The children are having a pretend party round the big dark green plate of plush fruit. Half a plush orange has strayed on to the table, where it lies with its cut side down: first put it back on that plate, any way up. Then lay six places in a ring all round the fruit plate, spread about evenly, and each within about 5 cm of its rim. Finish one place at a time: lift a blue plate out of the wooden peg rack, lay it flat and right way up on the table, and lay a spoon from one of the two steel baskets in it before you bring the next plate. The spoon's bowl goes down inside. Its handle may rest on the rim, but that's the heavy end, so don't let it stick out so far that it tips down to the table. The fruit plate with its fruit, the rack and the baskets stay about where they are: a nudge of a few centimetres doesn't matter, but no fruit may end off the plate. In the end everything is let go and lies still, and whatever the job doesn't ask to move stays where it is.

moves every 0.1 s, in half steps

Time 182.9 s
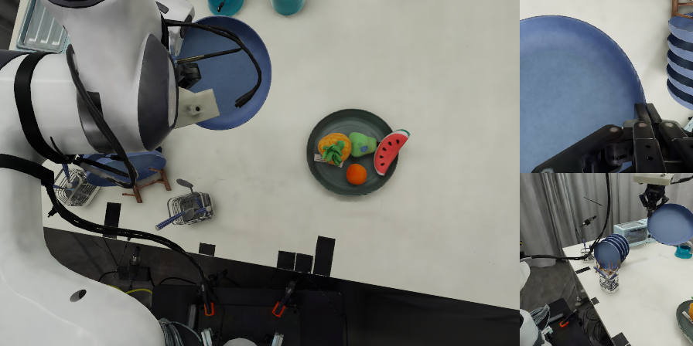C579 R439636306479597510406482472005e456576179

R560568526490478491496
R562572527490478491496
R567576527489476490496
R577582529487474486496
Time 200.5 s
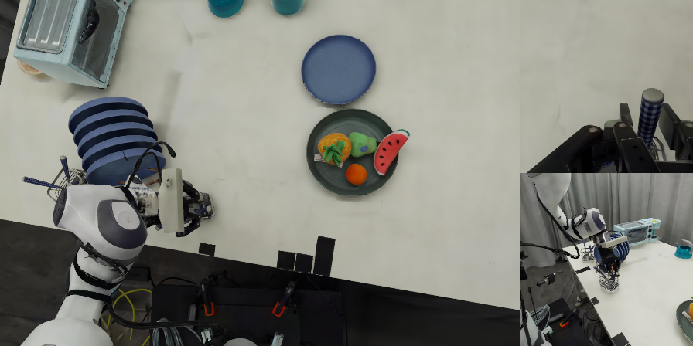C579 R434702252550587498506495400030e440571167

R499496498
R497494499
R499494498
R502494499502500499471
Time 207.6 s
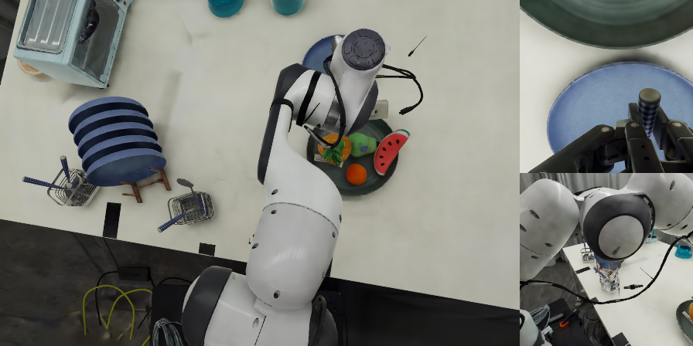C579 R524710331501598521400502498015e480615210

R504568518500508504490
R501560517500508504490
R499554513499508503490
R499550512499506503490
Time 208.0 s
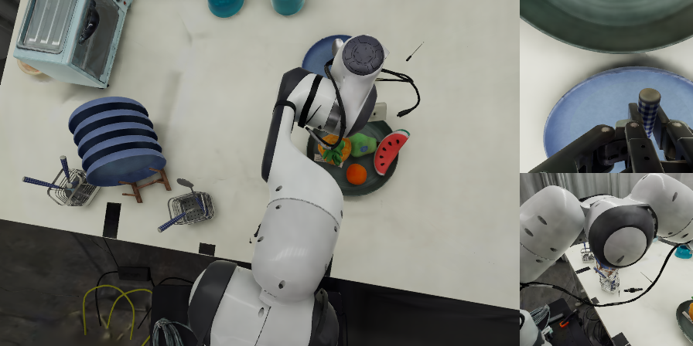C579 R525715332501598521400501499015e481619212

R499550512499506503490
R498550510499506503490
R498550510499506503490
R498548510497506503490
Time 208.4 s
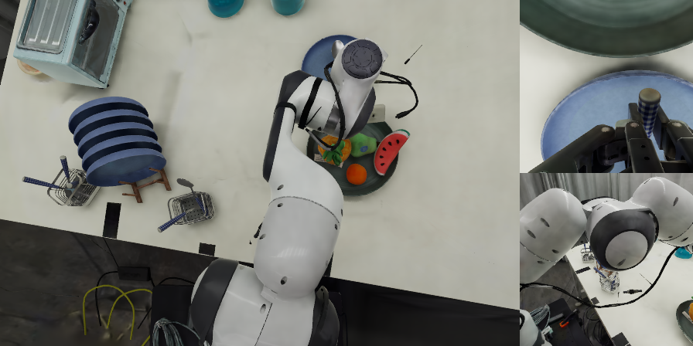C579 R525718332501598521400501499015e481620212

R498542510497506503490
R498536510497506503490
R497532508499506503490
R497530508497506503490
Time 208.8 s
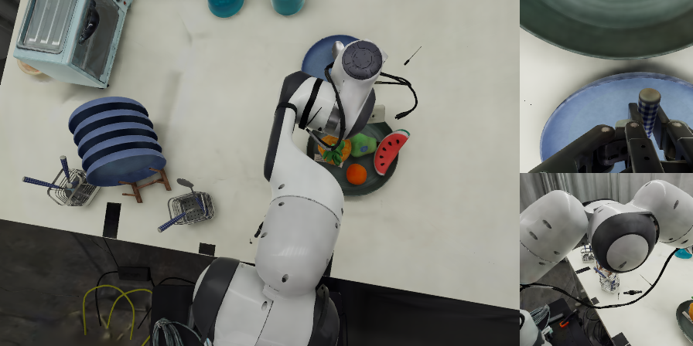C579 R525720333501598522400501499015e481621213

R497530508497506503490
R496530506497506503490
R496526506
R497518503
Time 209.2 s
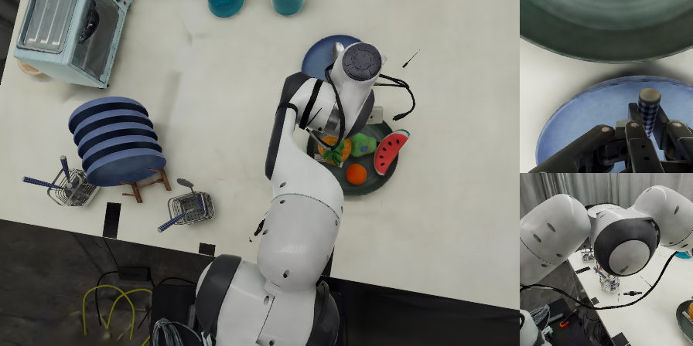C579 R524723333500598521400500501015e481624213

R499506503
hold
R502492499
R501494497
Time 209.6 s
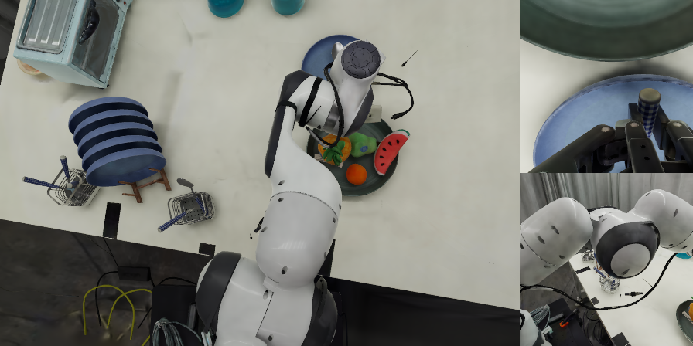C579 R524723334500598521400500502015e481626214

R500498496
R500500496
R498502496
R498502496
R498500496
R498500496
R498500496
R498500496500500500518
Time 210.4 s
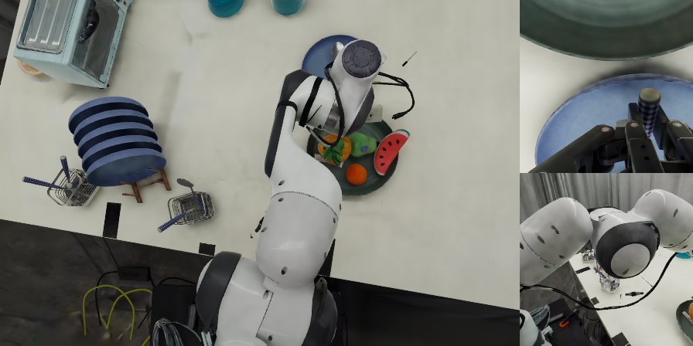C579 R525723334500598520400500502015e481626214

R498500496500500500518
R498500496500500500518
R498500496500500500508
hold
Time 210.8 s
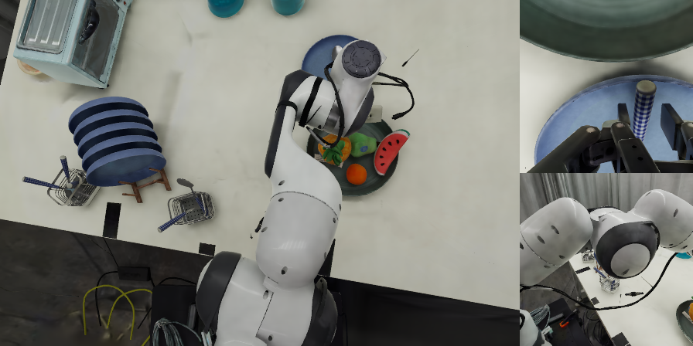C579 R524723334500598520400500502033e481626214

hold
hold
hold
hold
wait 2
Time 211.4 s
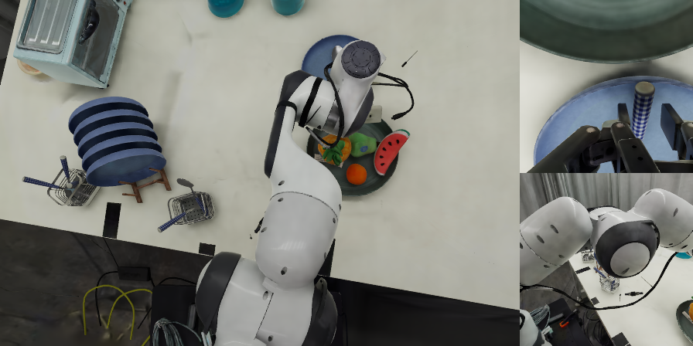C579 R524723334500598520400500502033e481625214

R501468497
R501440493
R481404482502500504508
R460380470501502508508
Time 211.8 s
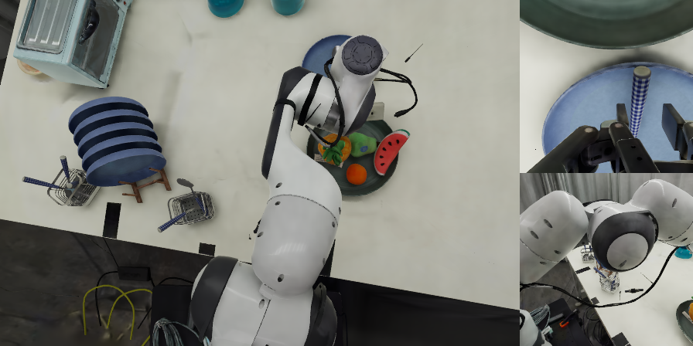C579 R524715334501597522400500502038e480619212

R422382452500504515506
R389394438499506522500
R369410427499508527500
R362420422500508529500
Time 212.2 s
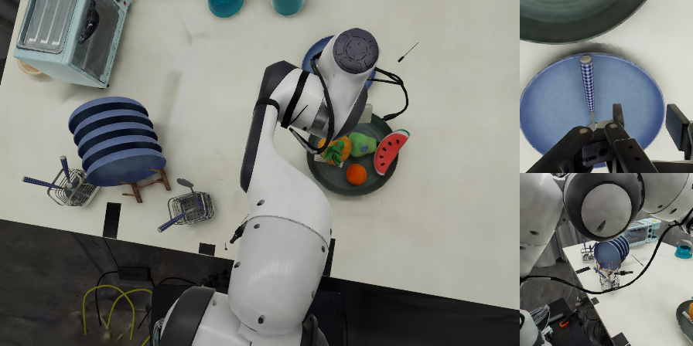C579 R510698329492597525401490506041e476603204

R364424421501508528500
R367422424504508524500
R385430433505508522500
R400438442504508518500
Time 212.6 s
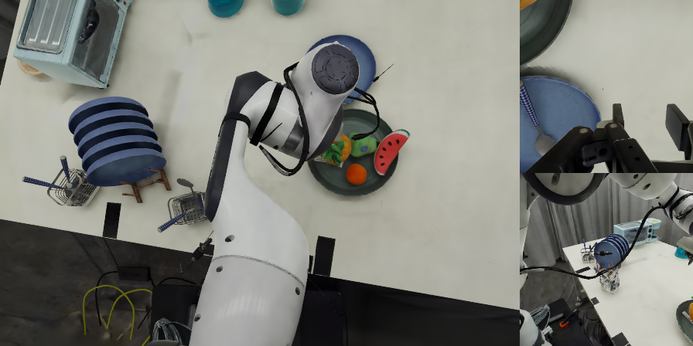C579 R491687320480594527403476510041e471589194

R412444450505506515500
R439460466505504511500
R439462472505504511500
R434460475505504511500
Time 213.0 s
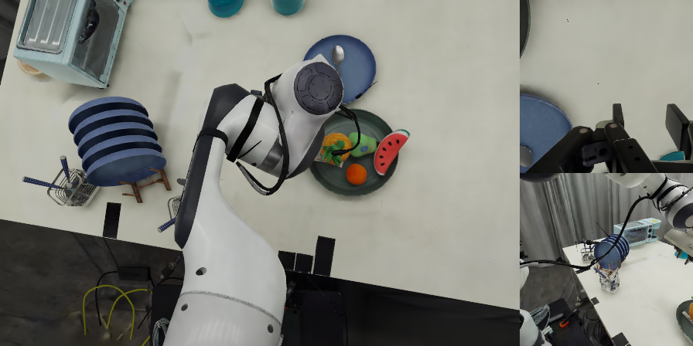C579 R480681314474592529406469512041e466582186

R424454477506504513500
R437458482504504509500
R434456484504504509500
R429454484505504511500
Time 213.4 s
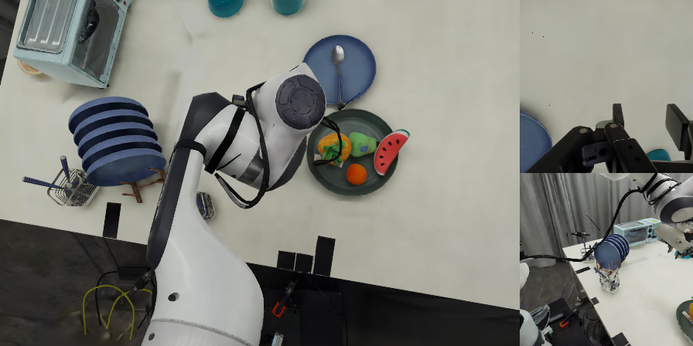C579 R470676310469590531408464514041e462578181

R420452483506504513500
R438460488504504509500
R435458487506504508500
R429456488507504510500
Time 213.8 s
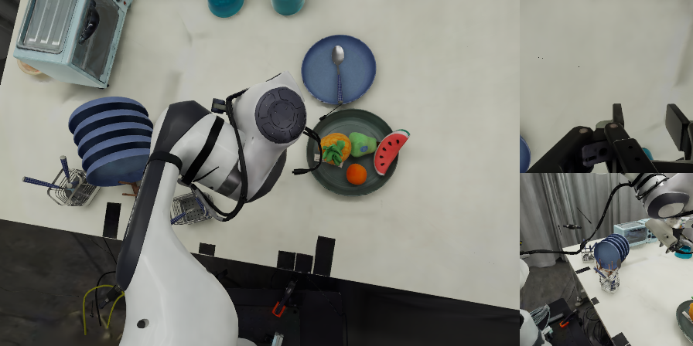C579 R460671307465588533411458516041e458575176

R416454489506504513500
R431460493506502508500
R430460494506502508500
R423458495506502508500
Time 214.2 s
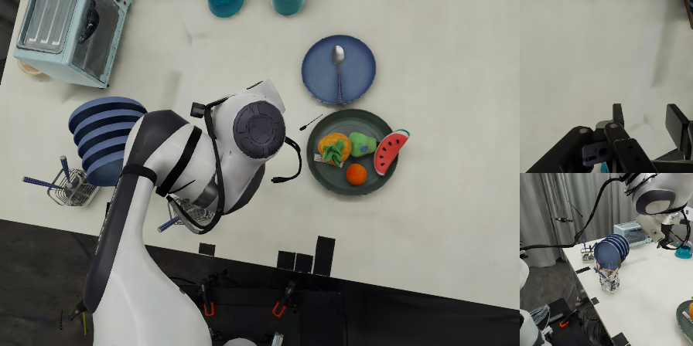C579 R449667305461585535414453517041e454573171

R410456494505504511500
R425462499504502509500
R422460498506502508500
R418460497506504508500
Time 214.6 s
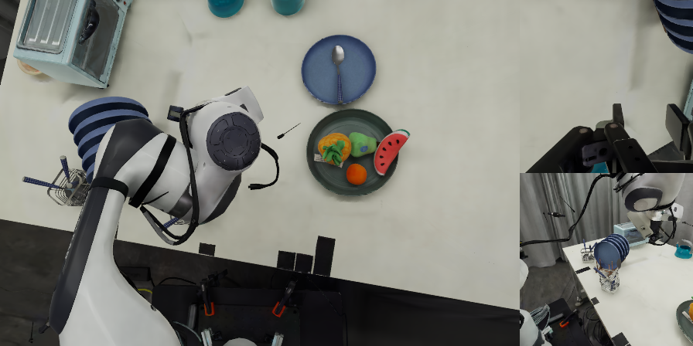C579 R438663303457582537417448518041e450571167

R409458497505504511500
R423464499503502507500
R421466496506502508500
R415468492508504512500
